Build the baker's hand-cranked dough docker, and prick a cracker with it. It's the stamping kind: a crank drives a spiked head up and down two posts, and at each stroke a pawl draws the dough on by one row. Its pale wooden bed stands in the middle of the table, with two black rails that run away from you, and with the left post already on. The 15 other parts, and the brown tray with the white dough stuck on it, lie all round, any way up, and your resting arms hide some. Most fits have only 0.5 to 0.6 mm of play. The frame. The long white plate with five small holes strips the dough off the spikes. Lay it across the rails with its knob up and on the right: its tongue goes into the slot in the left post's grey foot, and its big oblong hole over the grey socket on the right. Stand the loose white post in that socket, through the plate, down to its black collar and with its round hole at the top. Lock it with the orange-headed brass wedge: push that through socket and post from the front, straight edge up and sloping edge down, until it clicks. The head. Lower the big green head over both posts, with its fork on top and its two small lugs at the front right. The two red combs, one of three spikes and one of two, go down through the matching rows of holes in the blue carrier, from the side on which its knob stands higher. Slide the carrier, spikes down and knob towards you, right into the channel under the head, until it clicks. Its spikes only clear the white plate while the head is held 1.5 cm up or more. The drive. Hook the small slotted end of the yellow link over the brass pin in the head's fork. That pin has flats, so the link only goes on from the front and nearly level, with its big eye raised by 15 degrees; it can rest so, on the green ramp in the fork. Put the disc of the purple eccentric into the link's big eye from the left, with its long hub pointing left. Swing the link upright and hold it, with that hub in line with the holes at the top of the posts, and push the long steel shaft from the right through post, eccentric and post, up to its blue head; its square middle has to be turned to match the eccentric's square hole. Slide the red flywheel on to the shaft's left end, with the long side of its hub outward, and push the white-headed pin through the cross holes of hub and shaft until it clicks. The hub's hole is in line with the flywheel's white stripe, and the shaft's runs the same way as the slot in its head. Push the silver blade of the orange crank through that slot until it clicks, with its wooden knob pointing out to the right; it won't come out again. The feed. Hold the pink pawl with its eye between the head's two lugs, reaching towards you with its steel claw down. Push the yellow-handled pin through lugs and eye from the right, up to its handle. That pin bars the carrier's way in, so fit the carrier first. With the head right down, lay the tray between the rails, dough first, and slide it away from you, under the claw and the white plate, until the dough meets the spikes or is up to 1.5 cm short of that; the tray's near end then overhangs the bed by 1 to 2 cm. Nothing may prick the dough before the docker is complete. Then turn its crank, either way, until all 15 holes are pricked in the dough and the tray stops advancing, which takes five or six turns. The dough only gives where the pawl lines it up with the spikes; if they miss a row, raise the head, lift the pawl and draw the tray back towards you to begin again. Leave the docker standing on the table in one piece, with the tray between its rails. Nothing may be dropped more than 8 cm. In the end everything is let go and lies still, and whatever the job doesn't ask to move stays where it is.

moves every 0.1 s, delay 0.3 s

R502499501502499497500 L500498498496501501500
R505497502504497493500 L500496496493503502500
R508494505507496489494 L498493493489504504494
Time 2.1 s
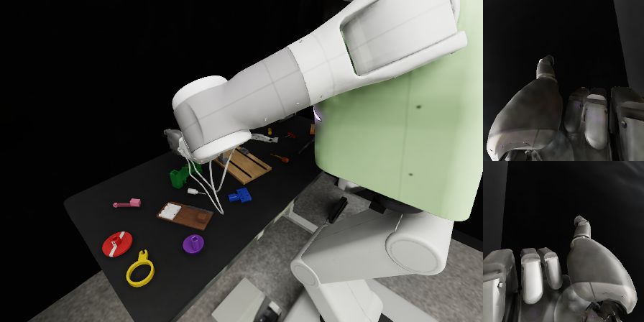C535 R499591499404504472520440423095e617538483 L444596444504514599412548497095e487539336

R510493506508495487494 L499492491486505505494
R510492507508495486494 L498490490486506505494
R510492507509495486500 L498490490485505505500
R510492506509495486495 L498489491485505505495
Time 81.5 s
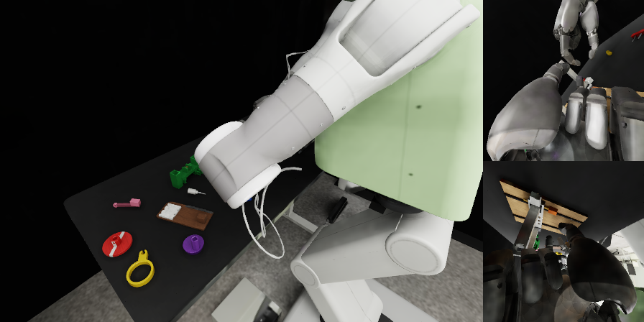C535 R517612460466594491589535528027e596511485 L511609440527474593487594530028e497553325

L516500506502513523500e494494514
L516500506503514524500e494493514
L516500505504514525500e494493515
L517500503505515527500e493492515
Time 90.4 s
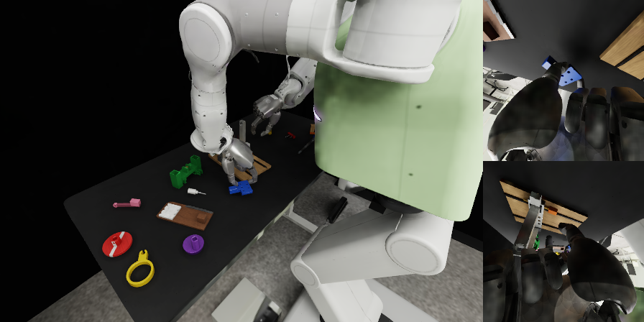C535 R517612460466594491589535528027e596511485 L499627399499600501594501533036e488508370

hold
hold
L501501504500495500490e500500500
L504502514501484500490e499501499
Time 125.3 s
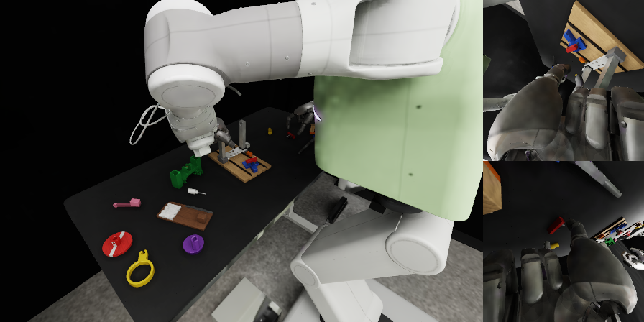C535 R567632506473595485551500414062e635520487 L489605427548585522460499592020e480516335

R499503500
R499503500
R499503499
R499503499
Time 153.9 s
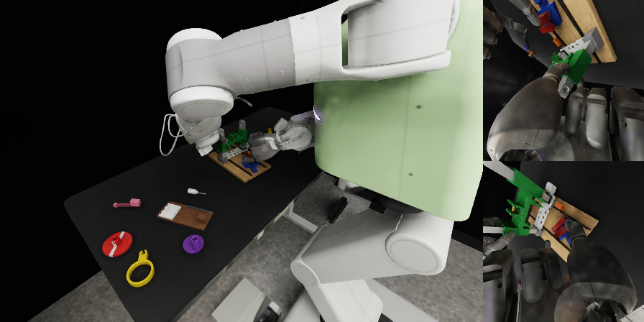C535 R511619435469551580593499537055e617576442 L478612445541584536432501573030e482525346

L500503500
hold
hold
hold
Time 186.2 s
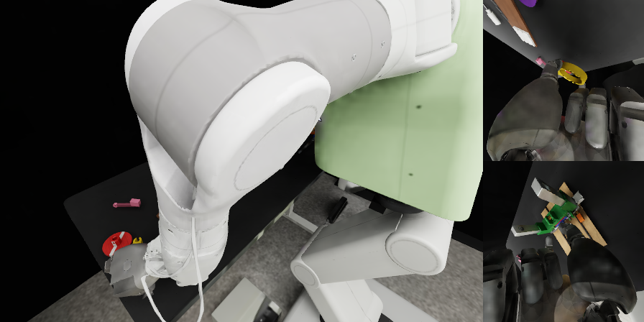C535 R504604449441557557571505570028e623570454 L437624322471586542418500443061e496514289

R507490502505498502500e508493506
R501499501
hold
hold
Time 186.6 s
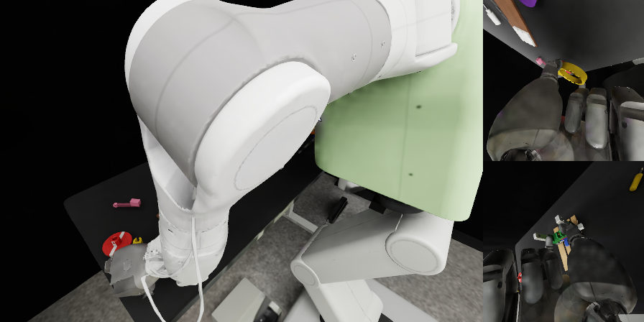C535 R512588454430532563565493576028e635562463 L437624322471586542418500443061e496514289

hold
L499500505501498499490e499500502
L498500519505493496490e496501505
L500499538510488491490e494502508
L505497555514485486490e491502512
L513495569517483481490e489503515
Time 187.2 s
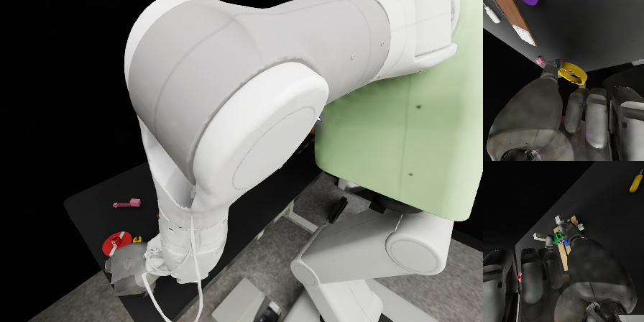C535 R513588454429532563565493576028e635562463 L437624324471586543420503440061e496514290

L523491580518484477490e489503517
L536487584518488474490e489502518
L545480584517492472490e489500518
L550475578514495473490e490500517
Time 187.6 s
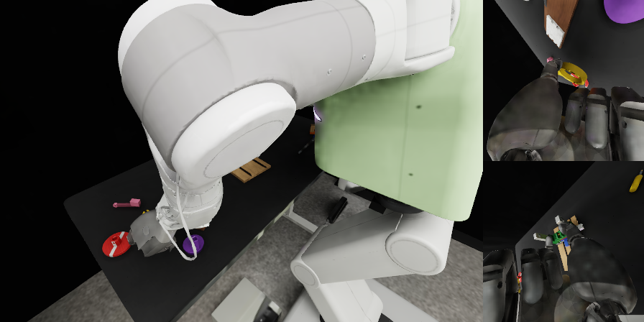C535 R513588454429532563565493576028e635562463 L441623350481581556441536427061e492515295

L549473566511498476490e492500515
L541477547508501481490e494499511
L525485527505501489490e497499506
L509494510502500496490e499500502
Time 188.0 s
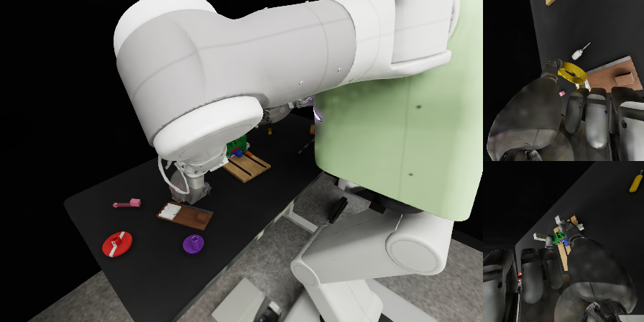C535 R513588454429532563565493576028e635562463 L461614385505569572473571435061e488516302

L501499501
hold
hold
hold
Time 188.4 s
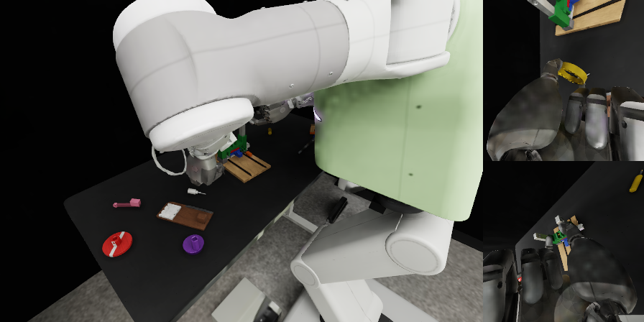C535 R513588454429532563565493576028e635562463 L470608395515563577483578440061e486515305

L502501502e499500502
L509503508501501496490e497501507
L517505516502501492490e494502514
L523506522503501488490e492502520
L528506528504501486490e491503525
L532505532504501485490e491503529
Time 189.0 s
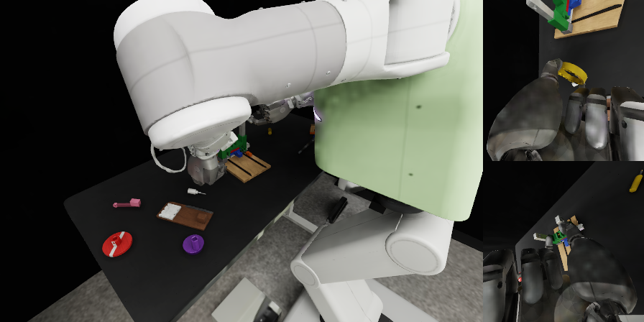C535 R513588454429532563565493576028e635562463 L473609397518561577486579440061e485516307

L533503534504500484490e492502533
L532501535504499484490e493500535
L530499536505498485490e495499536
L527498536505497487490e496498536
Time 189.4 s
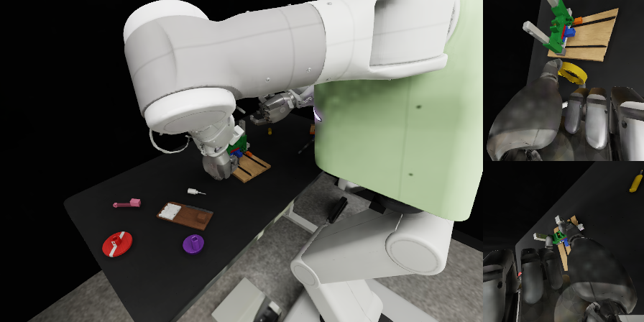C535 R513588454429532563565493576028e635562463 L486612409531551580505583445061e482517318

L523497534504497488490e498498535
L519496531503496490490e500497532
L515496527503496492490e501497528
L511496523502497494490e502497523
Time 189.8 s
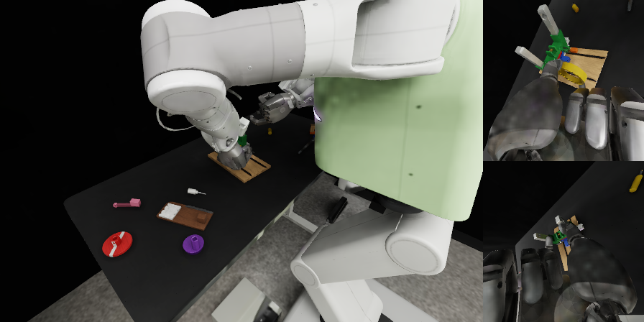C535 R513588454429532563565493576028e635562463 L498612424537537585527583452061e480516333

L507497517501497496490e502498518
L504499510501498497490e501498510
L501500504e501500504
hold
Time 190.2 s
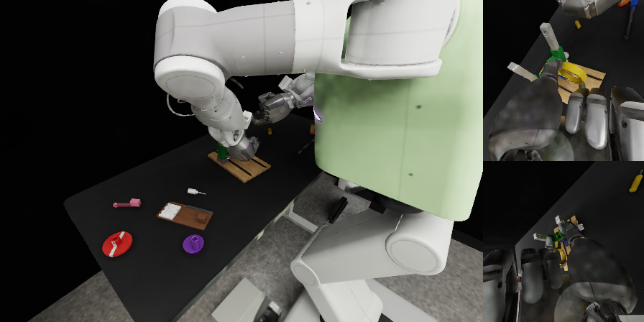C535 R513588454429532563565493576028e635562463 L504610435536530588539581457061e480515344

hold
hold
hold
L500501500
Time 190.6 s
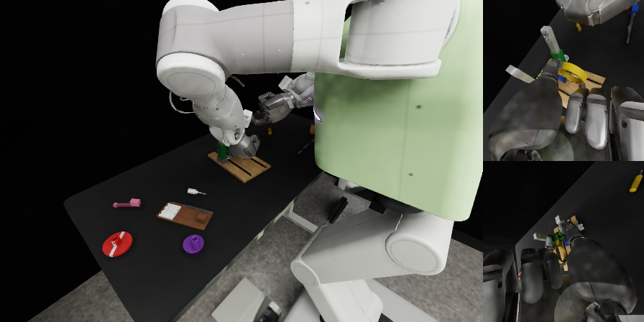C535 R513588454429532563565493576028e635562463 L504610437535528589541581458061e481515347

L499502501
L499502502
L499502502499501500490
L499502501
L499502501
L499503501
L499503501
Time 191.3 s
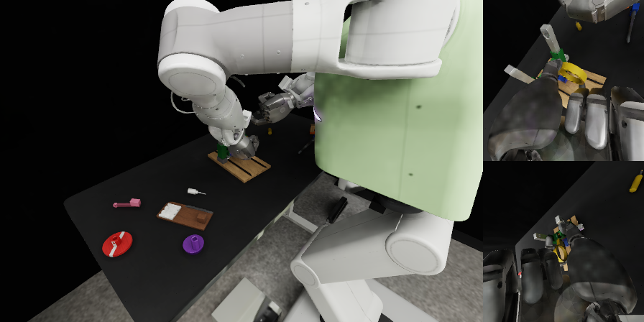C535 R513588454429532563565493576028e635562463 L504611438536529589541580457061e481516348

L499503501499500500490
L500502501e501497507
Le501496506
hold
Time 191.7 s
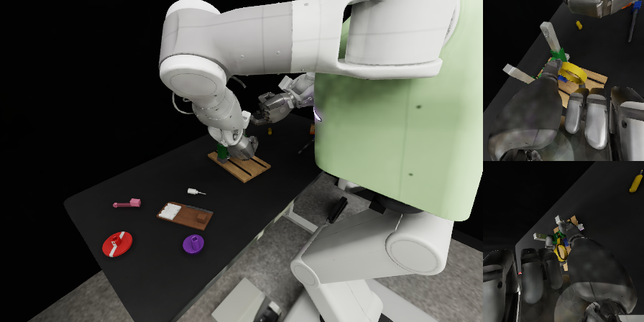C535 R513588454429532563565493576028e635562463 L503612438536530588541580456061e481516349

hold
hold
L498500501
L498501502
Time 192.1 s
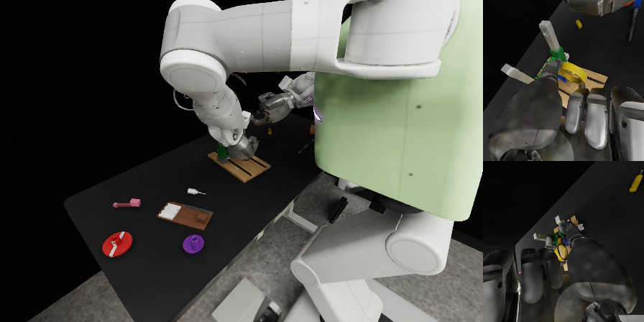C535 R513588454429532563565493576028e635562463 L503612438536530588541580456061e481515350

L498501503
L498501502
L499501502
L499501502
L499500502
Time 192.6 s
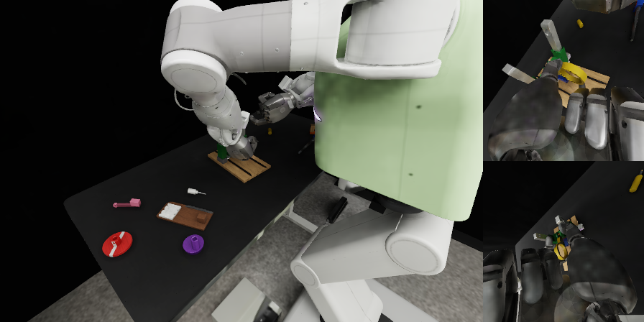C535 R513588454429532563565493576028e635562463 L502612439536530588541580456061e481515351

L499500502
L498501502e501497506
L498501502e501496507
L498500503
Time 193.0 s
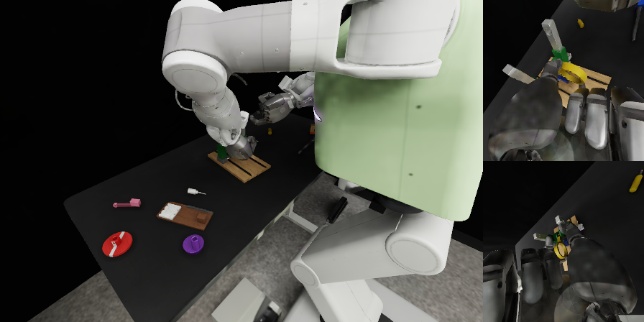C535 R513588454429532563565493576028e635562463 L501613440536530588541580456061e482516352

L499500502
L499501502
L498501502
L498501502
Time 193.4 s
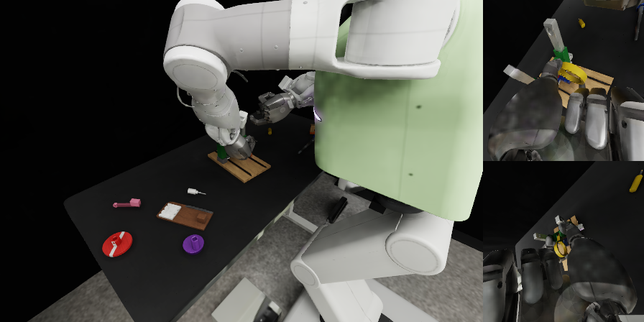C535 R513588454429532563565493576028e635562463 L500613441536530588541580456061e482515354

L499501502
L499501502
L498501502
L498501502
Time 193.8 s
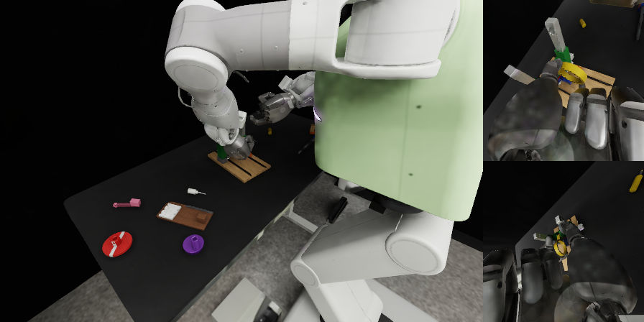C535 R513588454429532563565493576028e635562463 L500613442536530588541580456061e482515355

L498501503e502497507
L498501503e502497507
L499500502
L499500502
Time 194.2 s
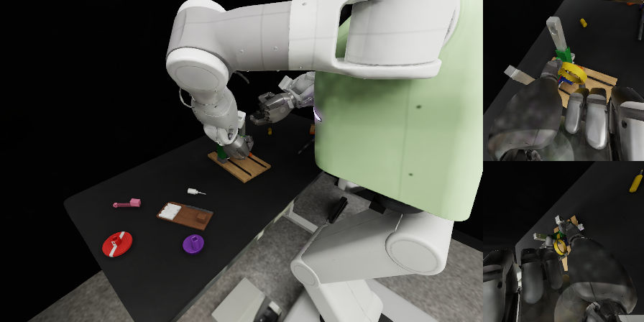C535 R513588454429532563565493576028e635562463 L499614443536530588541580456061e483516356

L499500502
L499501502
L498501502
L498500502
